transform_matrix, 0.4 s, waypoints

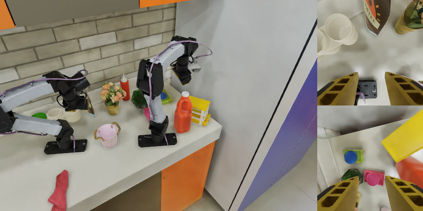R 206 -377 245, 31 -7 -95, -90 -34 -26, 45. L 114 155 158, 41 -3 -91, -1 -100 3, 46. Camera -742 -157 848, 77 -8 -63, -10 -99 1
right matrix: 0.302 -0.903 0.306 0.206 -0.938 -0.339 -0.075 -0.377 0.171 -0.264 -0.949 0.245; gripper: 0.045
left matrix: 0.912 -0.010 0.411 0.114 0.003 -1.000 -0.031 0.155 0.411 0.030 -0.911 0.158; gripper: 0.046

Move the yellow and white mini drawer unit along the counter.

right matrix: -0.155 -0.934 0.323 0.154 -0.985 0.171 0.023 -0.463 -0.077 -0.315 -0.946 0.215; gripper: 0.046
left matrix: 0.759 -0.573 0.308 0.083 -0.451 -0.805 -0.386 0.069 0.469 0.155 -0.869 0.154
